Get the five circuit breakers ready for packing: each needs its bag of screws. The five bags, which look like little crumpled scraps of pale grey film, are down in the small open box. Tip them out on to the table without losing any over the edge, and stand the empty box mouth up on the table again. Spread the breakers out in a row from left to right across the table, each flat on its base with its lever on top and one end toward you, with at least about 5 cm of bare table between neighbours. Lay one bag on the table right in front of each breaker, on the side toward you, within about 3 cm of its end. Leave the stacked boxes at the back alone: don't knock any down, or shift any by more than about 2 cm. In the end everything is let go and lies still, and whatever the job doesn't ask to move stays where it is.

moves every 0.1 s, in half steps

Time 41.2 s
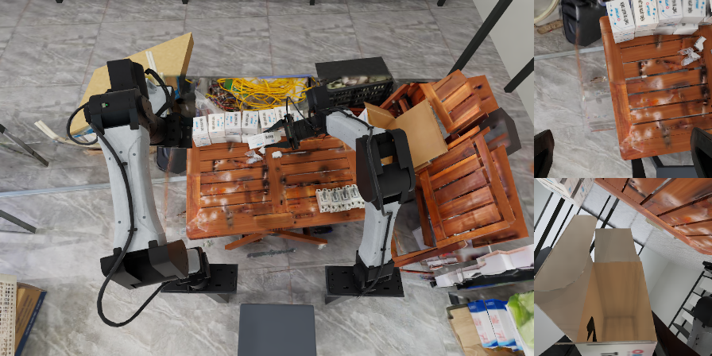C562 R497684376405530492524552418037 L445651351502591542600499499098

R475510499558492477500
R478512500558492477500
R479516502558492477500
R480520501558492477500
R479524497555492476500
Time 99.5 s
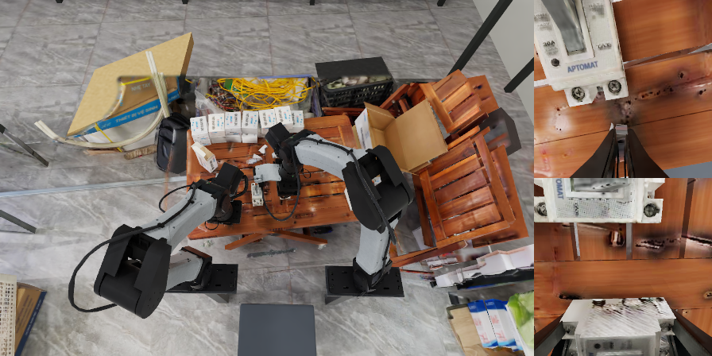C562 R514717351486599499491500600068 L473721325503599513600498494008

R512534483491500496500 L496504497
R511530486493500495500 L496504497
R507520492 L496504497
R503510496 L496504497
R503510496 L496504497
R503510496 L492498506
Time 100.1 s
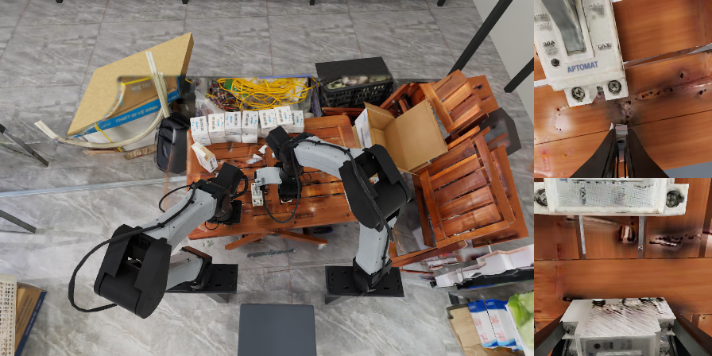C562 R515720349487599497491502600068 L473721325503599513600498494008

R503510496 L488492515
R503510496 L486496521
R503510496 L488498522
R503510496497500499531 L494498519502506504515
R503510496497500499531 L496498513502506504515
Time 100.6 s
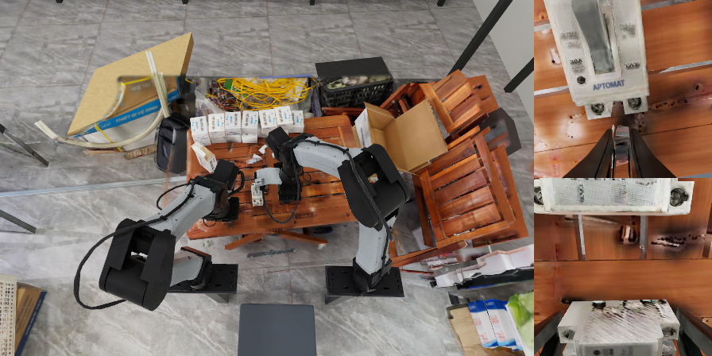C562 R515721349488599496491503600089 L470722327502599511600499497017

R503504496499500498517 L501494511503506501509
R499494503 L505490511505506497500
R499494503 L506490512505506497500
R499494503 L507490510505506497500
R493480508 L507490510504504498500
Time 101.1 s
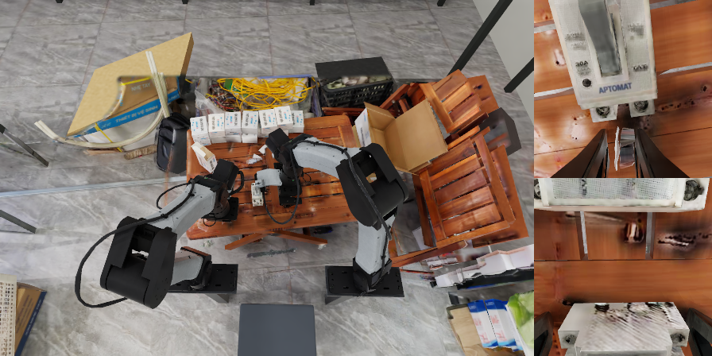C562 R516722348489599495491504600097 L470722327501599511600500496022

R489468514 L507490510504504498500
R486446521 L507490510504504498500
R480428528504500504500 L509490509503506496500
R484408526507500505500 L509490509503506496500
R488396522507500505500 L509490509503504496500
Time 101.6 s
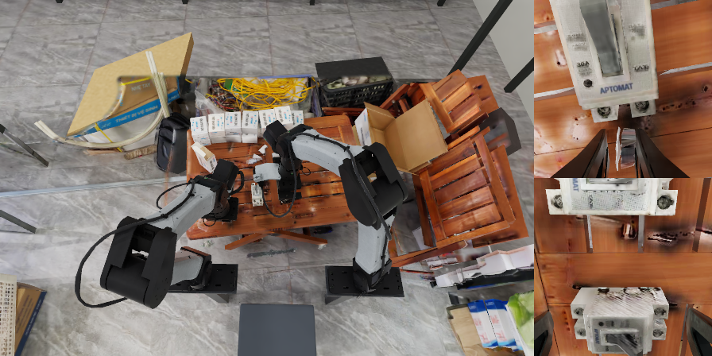C562 R515715349491599491491508599097 L469722327500599511600500496022

R492402520510500506500 L509490509503504496500
R518412518513500509500 L509480509503504496500
R548422511513500509500 L510470511503504496500
R558430509512498510500 L510464515504504496500
R575448502508496507500 L513452521508504494500
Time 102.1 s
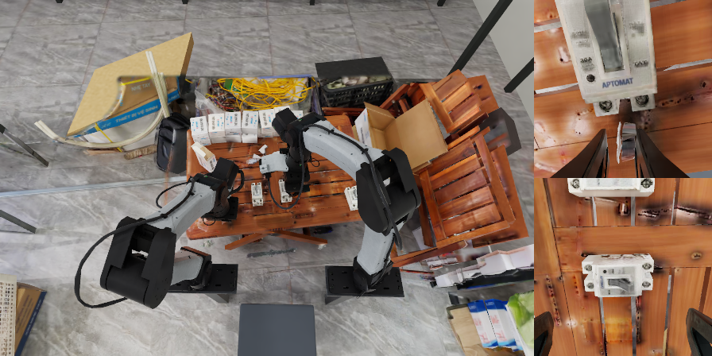C562 R521704350489599494492505600097 L469721326500600509600501496022

R581466492504494504500 L512444519508504494500
R588470487504492504500 L513436521511504495500
R589468486505492506500 L514422522511506495500
R590466488507492505500 L513410521510508493500
R588468487505492506500 L513402521510510493500
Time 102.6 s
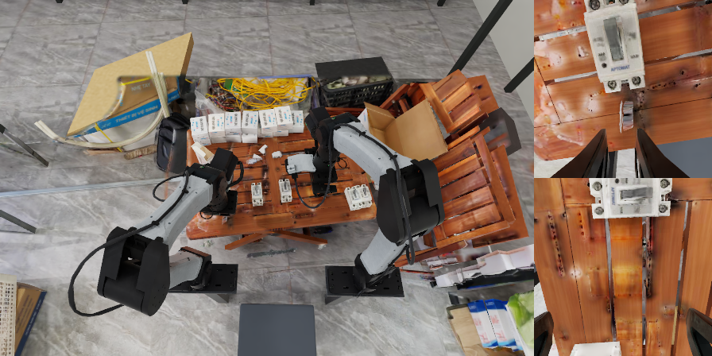C562 R539703349490599494493505600097 L469710327499600508600501495022

R587470485505490506500 L517414529512516492516
R587472485505490506500 L521428537510522493516
R584472484505488506500 L523440537508526494508
R584474484507488505500 L527460545504532494500
R584476484507488505500 L531476552502538495500
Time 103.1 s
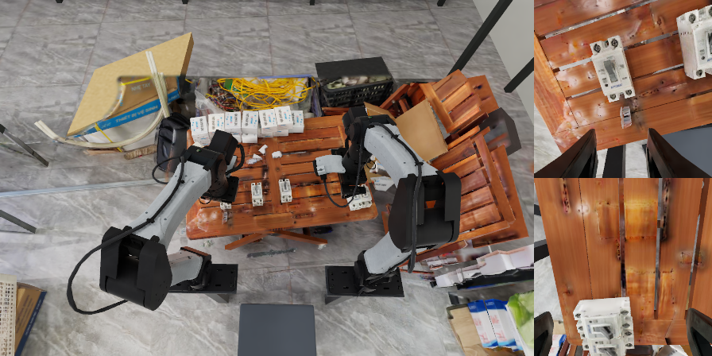C562 R556701347489599493492506600097 L471700333500599512599502485037

R578478485506488504500 L532486549500540496500
R554508486506488504500 L535488556501542493500
R532540488506488504500 L539486563504544491500
R520546490506490504500 L536484558504542491500
R512522494504494503500 L539484563503546492500
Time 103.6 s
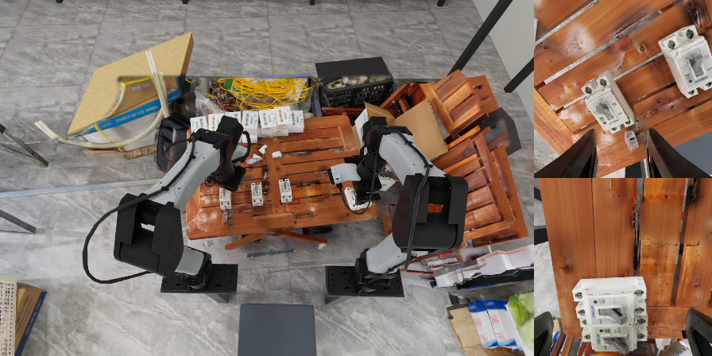C562 R567708345488599494488505599097 L474701342502600508593502463037

R507502496 L542484575504552491500
R503494501 L546488582503556492500
R504492503 L548490581503558492500
R504492503 L548488581503560492500
R504492503 L548488581502560490500
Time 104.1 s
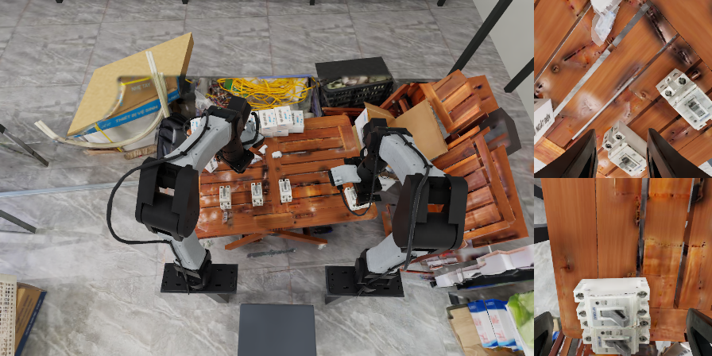C562 R567708344488599493486505599097 L479702357504600506578501437037

R504492503 L547488579502562490500
R504492503 L546490578500562491500
R503494501 L544502570500560491500
R501494502 L540514561502556490500
R499494503 L530510537500542491500
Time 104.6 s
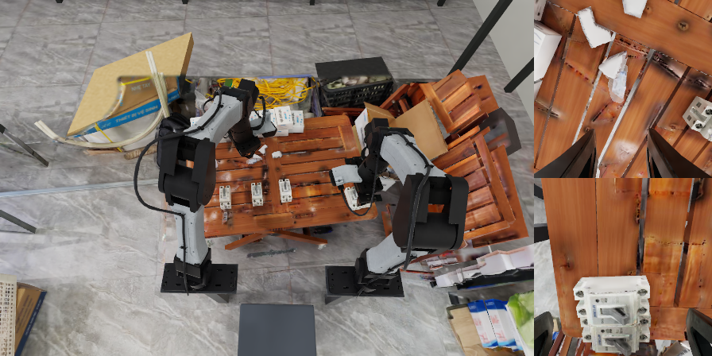C562 R568708344488599493486505599097 L484705374506600502550499413037

R499494503 L523516520500530491500
R499494503 L519516511502522490500
R499494503 L517522507502518490500
R501494502 L514528502498514492500
R501494502 L512532492495512494500
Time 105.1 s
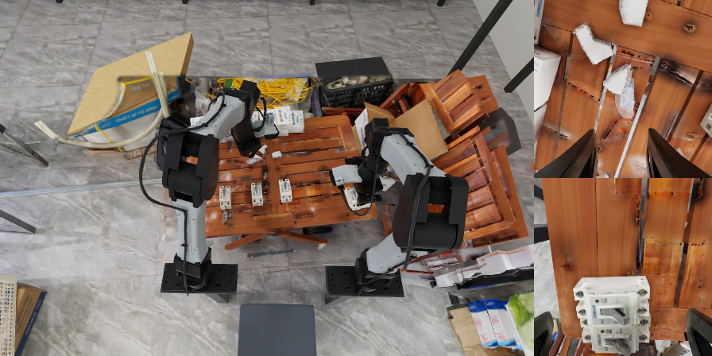C562 R568708344488599494486505599097 L485708377507600504541500409037

R501494502 L512530492495510494500
R498494501 L512524492495510494500
R498494501 L512524494496510493500
R499494503 L512524494496510493500
R499494503 L512522492494508492500
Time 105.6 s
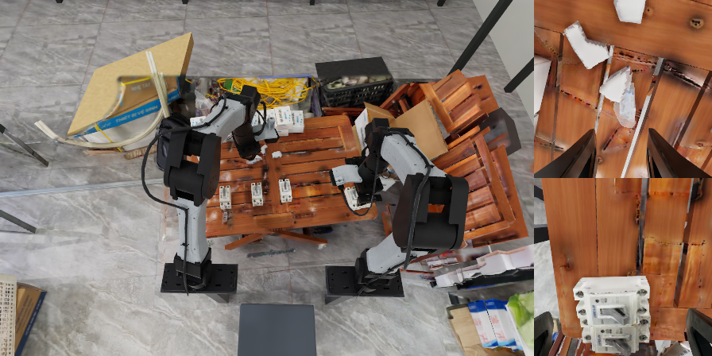C562 R568708344487599494486505599097 L485713377507600503537500407037

R499494503 L512516492494506492500
R499494503 L512512492495506491500
R499494503 L512508494496506493500
R499494503 L512506492496504493500
R499494503 L512504494496504493500
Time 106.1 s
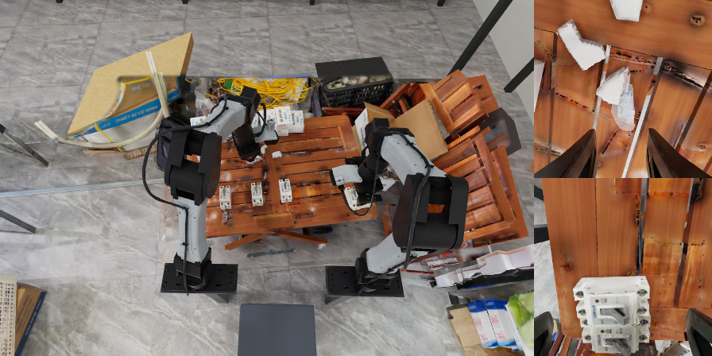C562 R568708344487599494486505599097 L485714376507600502536500407037

R499494503 L512504494496504493500
R499496503 L511504495496504493500
L512504494496504493500
L512504494496504493500
L511504495496504493500
L511504495496504493500
L512504494496504493500
L512504494496504493500
L512504494496504493500
L511504495496504493500
L511504495496504493500
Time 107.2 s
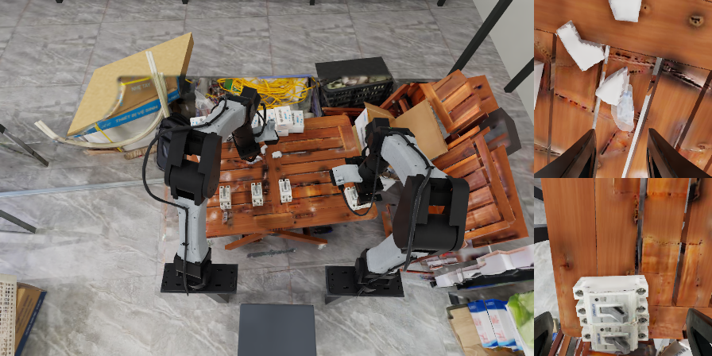C562 R568708344487599494486504599097 L485714376507600502536499407037

L511504495496504493500
L509504495496502493500
L509504495496502493500
L509504495497502495500
L509504495497502495500
L507504496497502495500
L507504496497502495500
L507504496497502495500
L507504496497502495500
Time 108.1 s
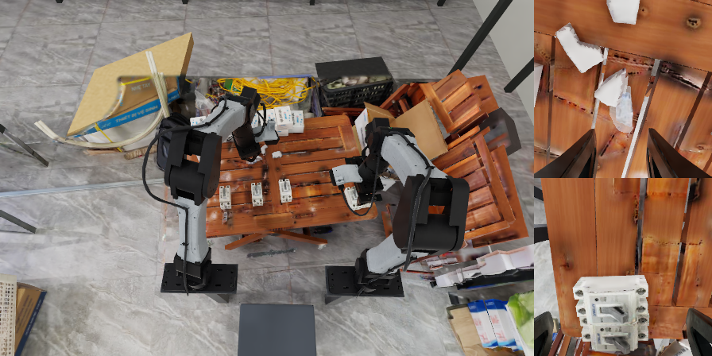C562 R568708344487599494486504599097 L485714376508600502536499407037

R503516492 L506514495
R503532483500498500500 L504526496498498496500
R503544474 L502532495
R502554463492496502500 L499532494495494498500
R503550470494496501500 L499526494497494499500
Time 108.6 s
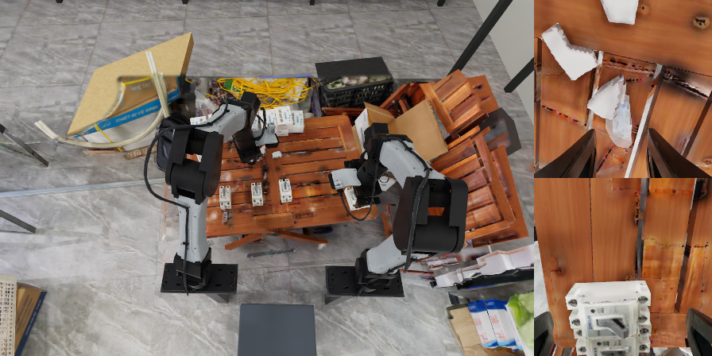C562 R568712344487599498485500599097 L486719376510600502535498407037

R503548474494498501500 L498524496497494499500
R502544477491500500500 L498520496
R503542479489500501500 L499518498
R503542479489500501500 L501516497
R502544477487500500500 L501514497
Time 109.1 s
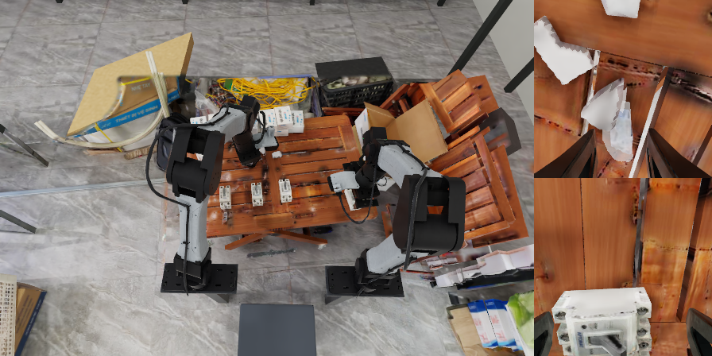C562 R568716345488599500485498599097 L485722376510600501536498407037

R503540474487500500500 L501512497
R503538474487500500500 L501510497
R503532474487500500495 L501508497497496499495
R503530474487500500495 L501506497499496498495
R503528474487500500490 L501506497497496499490
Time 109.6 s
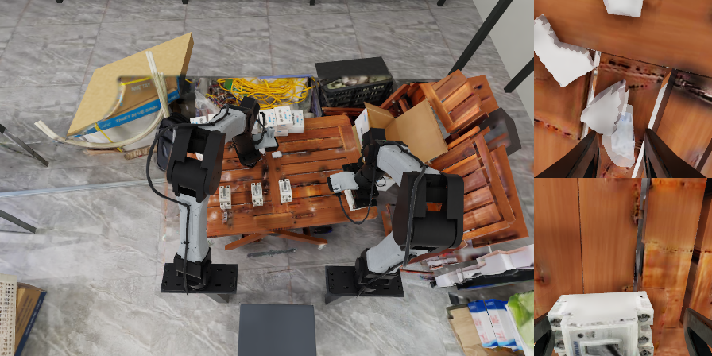C562 R568718345488599499485499599092 L485723376510600502536498407031

R503528474489500501490 L502506495497496499490
R503528474489500501490 L502506495497496499490
R503528474489500501490 L502506495497496499490
R501526475489500501490 L503506492496498500490
R501526475489500501490 L503506492495498498491
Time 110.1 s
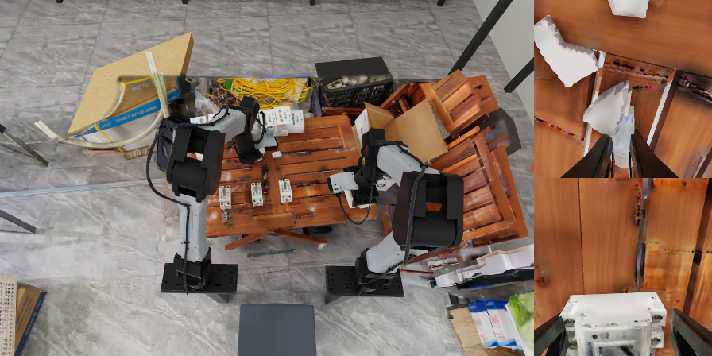C562 R568718345487599499485499599073 L485723377510599503536499407013

R502526477489500501490 L503506492495498498493
R503526474489500501490 L503506492496498500495
R503526474489500501490 L503506492496498500495
R503526474489500501495 L503504492496498500495
R503526474489500501495 L502506490496498500495
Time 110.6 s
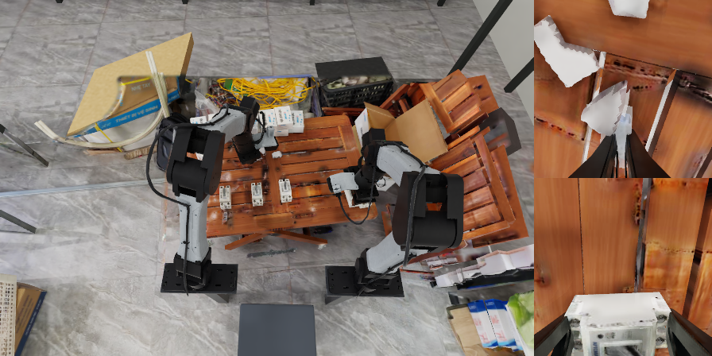C562 R568718345487599499485499599068 L485723377510599503537499407009

R502516481489500501495 L503478492496498500505
R501506488488500499505 L502452490
R502490495488500499500 L504426496
R503474501491500500500 L511404512509498495500
R500448504 L515390512512498494500
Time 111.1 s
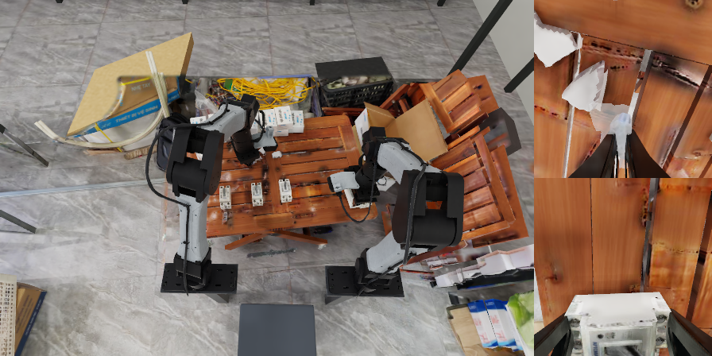C562 R568715344487599494485504599068 L484718372507600494537492407009

R496432504 L515380504514498493500
R491410496 L518376495517498494500
R486392494506500499500 L521378487517496494500
R488420499508500498500 L519406493517496494500
R490458507508500498500 L520432503515498495500
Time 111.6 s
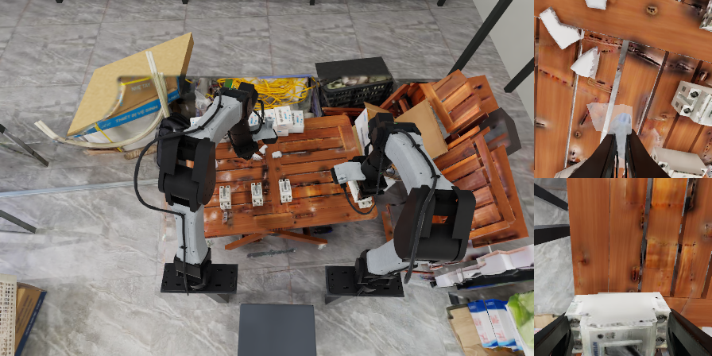C562 R567700342487599495485503599068 L484704369508600496538494408009

R495488503 L517452507512498494500
R496494500 L516458505511500495500
R496494500 L516460505511500495500
R496494500 L516460505511500495500
R496494500 L516460505511500495500
R496494500 L516460505511500495500
R496494502 L516460505509500495500
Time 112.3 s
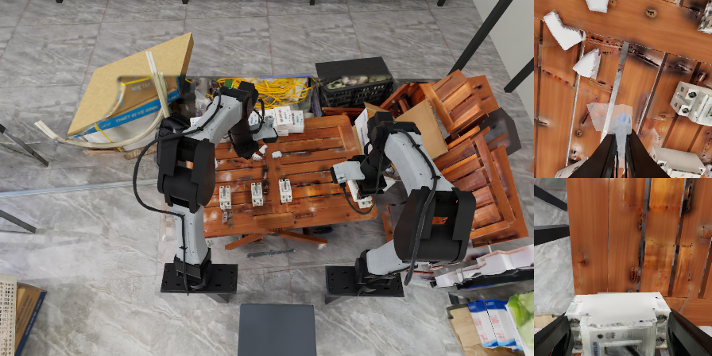C562 R566699342487599495485503599068 L485703369509600497538494408009

R498494501 L514462506509500495500
L509470504507500496500
L505480502
L505482502
L505482502
L505482502
L505482502
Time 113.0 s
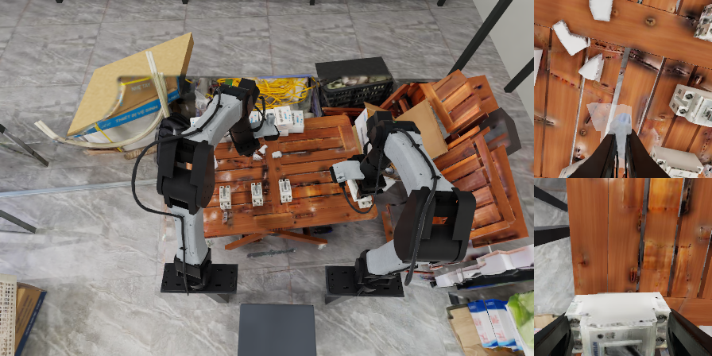C562 R566699342487599495485503599068 L485701370510600499538496408009

L505482502
L505484502
L504490500
L503496501
hold
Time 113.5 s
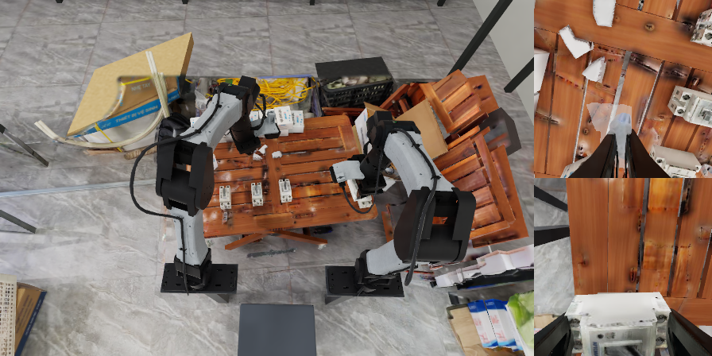C562 R566699342487599495485503599068 L486699370510599501538497407009

hold
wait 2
R486504507 L503502476500482500500
R469508514500502500500 L507502452500466500500
R457512517 L508506427500454500500
R456518520498508501500 L503510422498446501500
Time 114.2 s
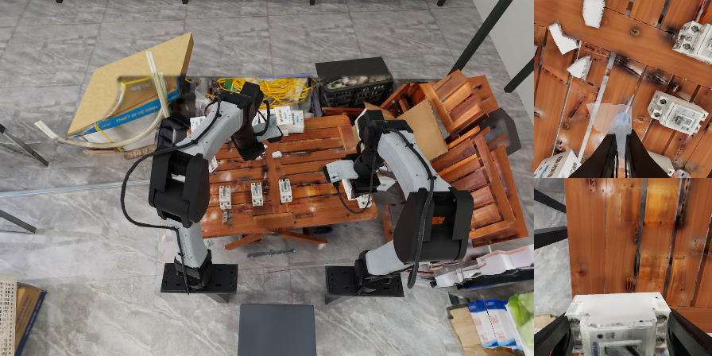C562 R561698343488599496484502599068 L489697362512599505550498413009

R456522524498510501500 L499516422496440504500
R455526523496510502500 L496520426496438504500
R454524523496510500500 L495520428496436506500
R454524523496508500500 L492520428496436506500
R454524523496508502500 L492520430498434505500
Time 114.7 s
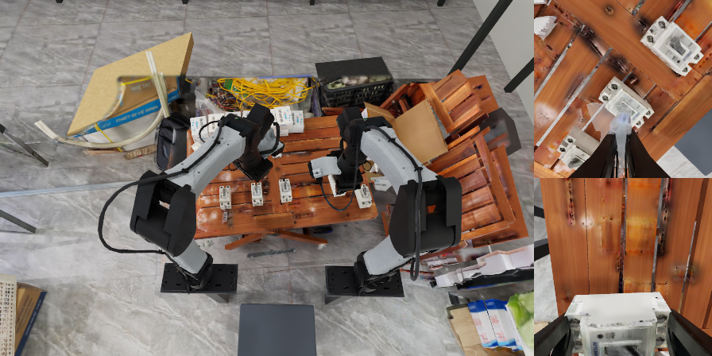C562 R552700346488599496486502599068 L493696348512599507573496432009

R455526523496510502500 L492522430499434507500
R455528523496510500500 L492522430499434507500
R455528523496508500500 L491522433499434507500
R461534520496508500500 L488524437499434507500
R469540518498508501500 L486528437499434507500
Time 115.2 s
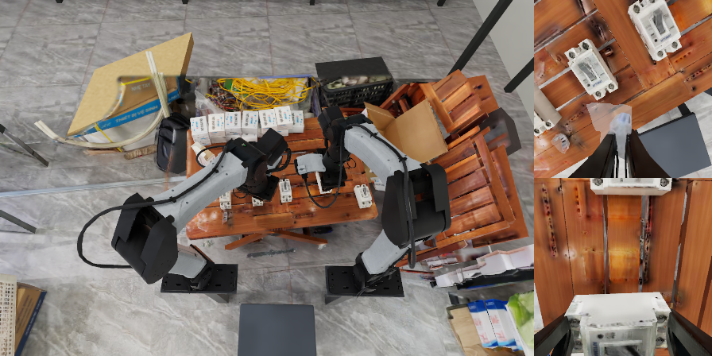C562 R543703351488599497489502599068 L498696331510599512593495464009

R479548513496506500500 L480556456498438510500
R488556506496506500500 L477582476498444510500
R496562496493504499500 L474602502499456512500
R502564486490502498500 L471604510498468514500
R505562479487502496500 L470602511496478515500
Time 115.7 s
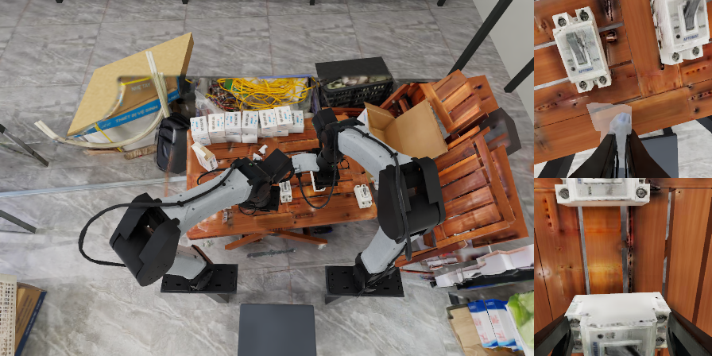C562 R540709354486599500491498600068 L500708329509598515599492489009

R503554480487500497500 L465584506495484516500
R504552482489500496500 L465574502495488516500
R506552481489500496500 L467568501496490515500
R505552479489500496500 L466568499496492515500
R505550479489500496500 L462562497496494518500
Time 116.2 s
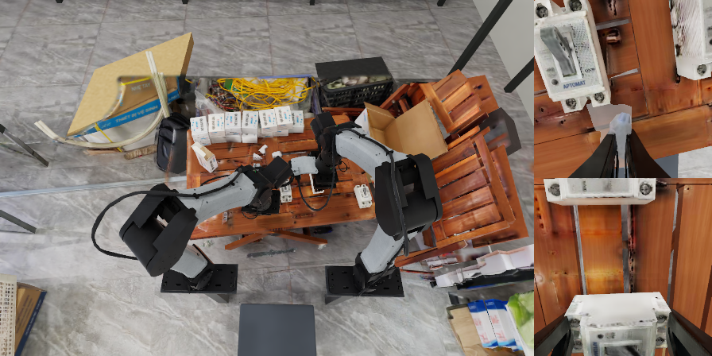C562 R540712354486599500491499600068 L501716330508599515599493493009

R505544479489500496500 L462550497496494518500
R506546481489502496500 L463542498496494515500
R506550481490502498500 L466534499498494514500
R508550480489500496500 L465534497498494514500
R509550478487500497500 L467534497496494515500
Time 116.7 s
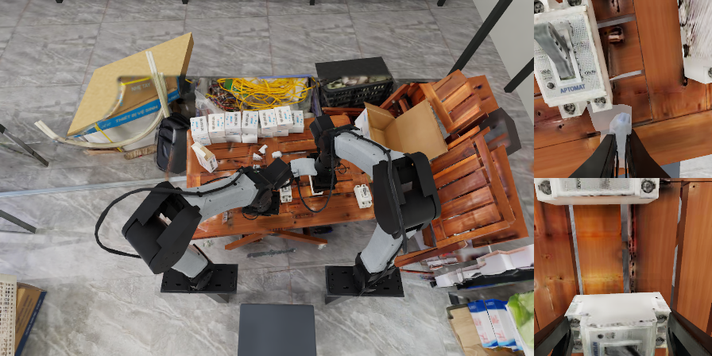C562 R539715354486599500491499600068 L500718330508599514600493494009

R507550478487500497500 L467532497496496515500
R507548478489500496500 L467532497496496515500
R507544478490500498500 L467532497498496514500
R507538478490500498500 L467532497496496515500
R507536478490500498500 L467532497496496515500
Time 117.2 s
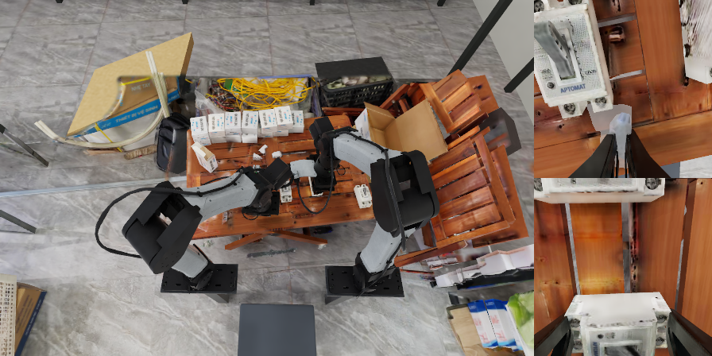C562 R539717354487599500491499600068 L500718330508599514600493494009

R507534478490500498500 L467532497496496515500
R507534478489500496500 L467532497496496515500
R507534478490500498500 L467532497498496514500
R508534480490500498500 L471526497499496512500
R508534480490500498500 L482514500499498507500
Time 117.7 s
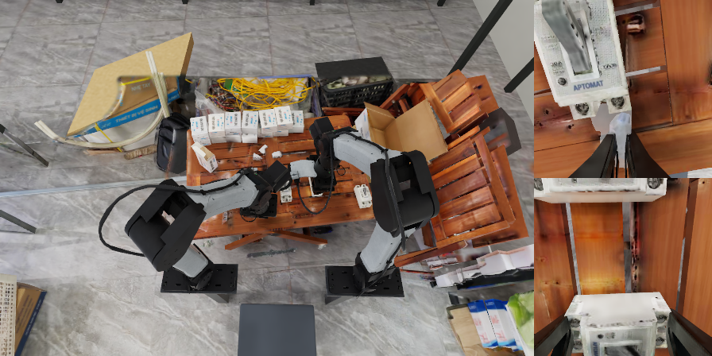C562 R540717354487599500491499600068 L497721329503599513600498495009

R506532481490500498500 L488508504
R506532481490500498500 L490508503
R506532481490500498500 L492508502
R506532481490500498500 L492508502
R506532481490500498500 L492508502
